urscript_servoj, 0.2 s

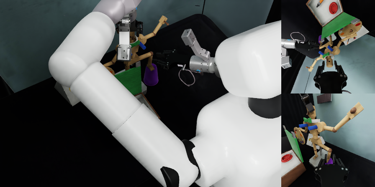R joints 43 47 -73 -88 57 -9 -5, 558 -69 143, 76 61 -25, 64 -77 7, 26. L joints -123 17 118 -74 38 -52 -23, 566 43 311, 37 -24 -90, 50 86 -2, 44. Camera -246 435 1118, 55 -29 -79, -46 -89 1
servoj([0.7550, 0.8212, -1.2728, -1.5312, 0.9888, -0.1578, -0.0875]) # right
rq_move(164) # right
servoj([-2.1446, 0.2919, 2.0577, -1.2904, 0.6616, -0.9059, -0.3989]) # left
rq_move(98) # left

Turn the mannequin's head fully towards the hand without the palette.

rq_move(162) # right
servoj([-2.1333, 0.2833, 2.0608, -1.2806, 0.6700, -0.9005, -0.3946]) # left
rq_move(95) # left
